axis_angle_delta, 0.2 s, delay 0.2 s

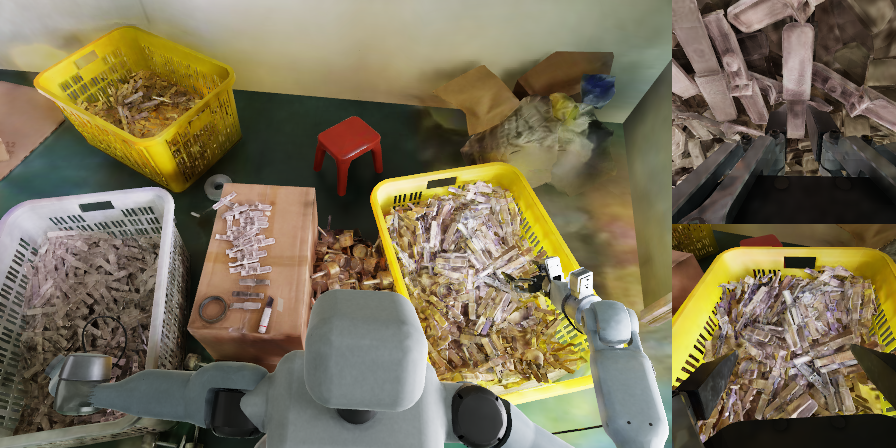R 425 -455 199, 76 30 -58, 38 -93 1, 101. L 145 881 -207, 14 38 -91, -93 36 1, 16. Camera -145 26 1205, 57 3 -82, 5 -100 0

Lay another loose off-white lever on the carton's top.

left position: -0.1 -0.4 1.4; rotation: -0.06 -0.92 0.39 0.1; gripper: 0.0
